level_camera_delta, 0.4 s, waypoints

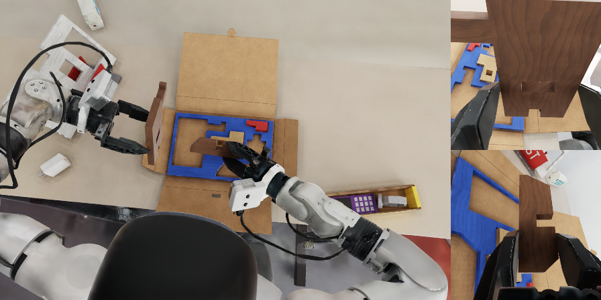R 7 596 176, -73 31 61, 13 -82 56, 32. L -136 529 190, 92 33 -21, -10 -33 -94, 64. Camera 684, 0 96 29, 100 0 0

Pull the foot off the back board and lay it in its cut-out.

R513506498477499501468 L497502497500501500459
